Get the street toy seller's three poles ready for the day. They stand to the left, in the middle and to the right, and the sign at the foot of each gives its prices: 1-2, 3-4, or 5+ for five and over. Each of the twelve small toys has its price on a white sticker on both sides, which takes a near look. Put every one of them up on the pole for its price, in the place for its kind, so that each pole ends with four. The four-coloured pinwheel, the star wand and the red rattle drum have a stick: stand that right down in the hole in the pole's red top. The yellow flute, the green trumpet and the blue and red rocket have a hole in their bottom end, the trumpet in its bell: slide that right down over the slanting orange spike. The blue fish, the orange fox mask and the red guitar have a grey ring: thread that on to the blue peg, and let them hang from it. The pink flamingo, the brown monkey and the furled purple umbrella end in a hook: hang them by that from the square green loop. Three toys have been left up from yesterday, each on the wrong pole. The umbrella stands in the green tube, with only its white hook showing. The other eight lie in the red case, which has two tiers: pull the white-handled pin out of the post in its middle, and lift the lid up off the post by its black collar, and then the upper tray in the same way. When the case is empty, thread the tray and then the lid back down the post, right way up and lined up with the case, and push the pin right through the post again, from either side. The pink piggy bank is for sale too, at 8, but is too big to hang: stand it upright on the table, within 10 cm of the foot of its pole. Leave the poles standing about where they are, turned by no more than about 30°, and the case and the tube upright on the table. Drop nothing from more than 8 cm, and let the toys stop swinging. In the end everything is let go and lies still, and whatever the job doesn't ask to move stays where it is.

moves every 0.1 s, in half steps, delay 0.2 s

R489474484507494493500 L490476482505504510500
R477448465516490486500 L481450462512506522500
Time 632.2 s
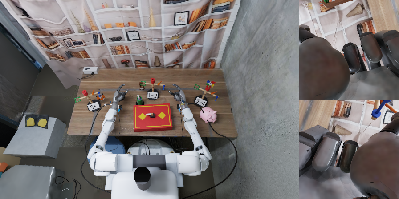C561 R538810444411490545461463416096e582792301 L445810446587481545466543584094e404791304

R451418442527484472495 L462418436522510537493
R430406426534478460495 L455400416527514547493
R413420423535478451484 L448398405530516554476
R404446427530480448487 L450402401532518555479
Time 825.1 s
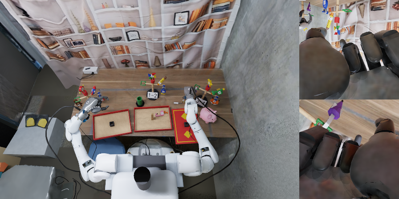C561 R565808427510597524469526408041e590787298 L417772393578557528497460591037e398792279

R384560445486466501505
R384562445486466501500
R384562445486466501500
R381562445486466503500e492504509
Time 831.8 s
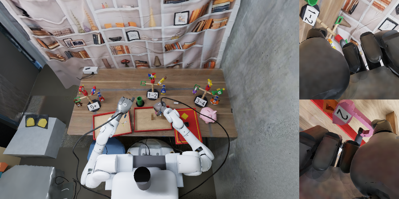C561 R507832399496600499525500403029e584791301 L461773394500575566533437571035e399791268

R464354516477520545490 L573528470545528526500
R463354517474522545490e481484561 L578528468545532523500
R461366514472524549490e487480560 L576522472537532516500
R460374515472524549490 L572518474530530512500
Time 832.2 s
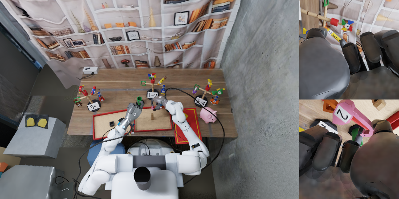C561 R499807400468593484515488402029e577791308 L475775390500545589556426537035e400789258

R454390509471522550490 L552508485524520507500
R456400510471522550490e470494533 L537506490514514504500
R464424508473520544490e484492523 L519504495506508501500
R473444509478518536490 L507502500
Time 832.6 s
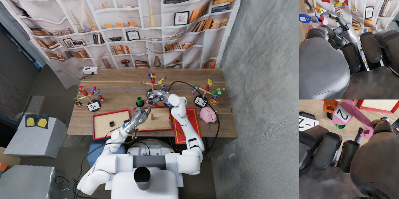C561 R490783401434571474506471405029e571790318 L487777385514527595566426511035e398788259

R478464505484512526490
R485480502490508517490e497500501
R493492503495504509490e512496500
hold
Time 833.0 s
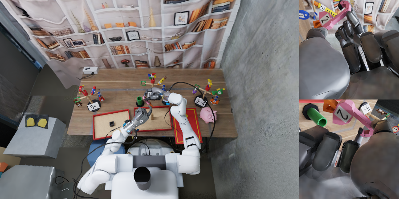C561 R484772402417549473505458409029e567789320 L489777385516525595567426509035e398789260

hold
hold
hold
L504506521500494512500
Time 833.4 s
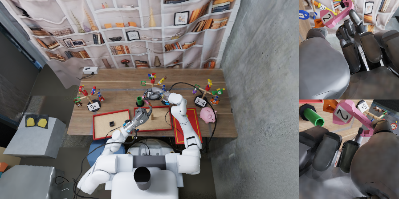C561 R484771403416547473505457410029e568789321 L489777385516525596567426508035e398789261

L507510537500488519500
L508500529502492513500
L510498522
L506502525
L502508527
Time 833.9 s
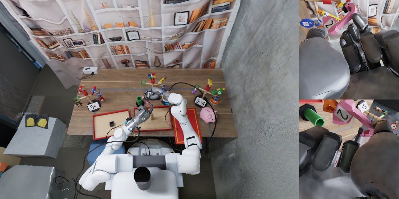C561 R484772403416547473505457410029e568789321 L490779390508526596573432512035e399791266

L501506522
L502504513
L503502511
L503504511
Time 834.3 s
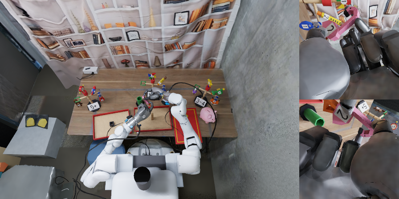C561 R484772403416547473505457410029e568789321 L490780395508525596573433512035e400792270

L503504514
L503502511
L506500506500500500483
L509500501499500502483
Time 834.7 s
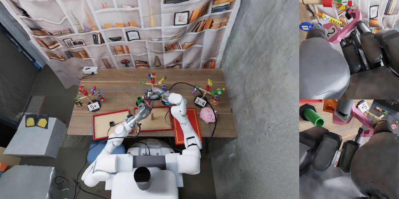C561 R484772403416547473505457410029e568789321 L490781397508526596573433512035e401793271

L507502500497500501477
L503498499500500500485
L501496498501500498491
L501496498501500498491
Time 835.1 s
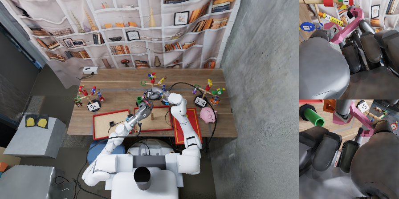C561 R484772403416547473505457410029e568789321 L491781398508526596574434512012e401793272

L501496498501500498491
L503496499
L503496499
L501496498
